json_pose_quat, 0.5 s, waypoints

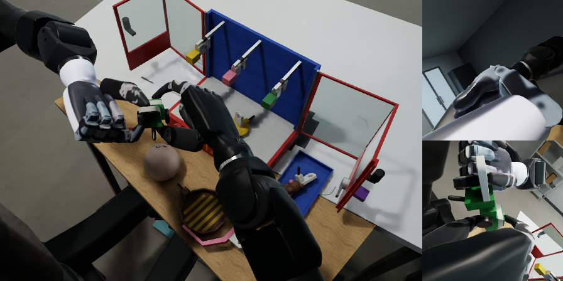R 355 -37 364, -43 82 -37, 65 57 50, 32, tips -22 104 165, -24 155 181, -27 98 112, -47 103 114, -63 103 107. L 322 -66 419, 59 -76 25, -60 -63 -50, 6, tips 47 116 156, 48 149 159, 42 111 102, 62 113 95, 78 117 89. Camera 156 -340 821, 40 37 -84, 68 -74 0
{"right": {"position": [0.355, -0.037, 0.364], "rotation": [0.378, -0.210, -0.802, -0.413], "gripper": 0.032, "thumb": [-0.022, 0.104, 0.165], "index": [-0.024, 0.155, 0.181], "middle": [-0.027, 0.098, 0.112], "ring": [-0.047, 0.103, 0.114], "little": [-0.063, 0.103, 0.107]}, "left": {"position": [0.322, -0.066, 0.419], "rotation": [0.146, 0.458, -0.405, 0.778], "gripper": 0.006, "thumb": [0.047, 0.116, 0.156], "index": [0.048, 0.149, 0.159], "middle": [0.042, 0.111, 0.102], "ring": [0.062, 0.113, 0.095], "little": [0.078, 0.117, 0.089]}}

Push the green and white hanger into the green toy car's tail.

{"right": {"position": [0.354, -0.037, 0.362], "rotation": [0.376, -0.205, -0.803, -0.415], "gripper": 0.000, "thumb": [-0.022, 0.103, 0.165]}, "left": {"position": [0.327, -0.066, 0.408], "rotation": [0.142, 0.499, -0.395, 0.758], "gripper": 0.000, "thumb": [0.048, 0.115, 0.156], "index": [0.048, 0.150, 0.160]}}
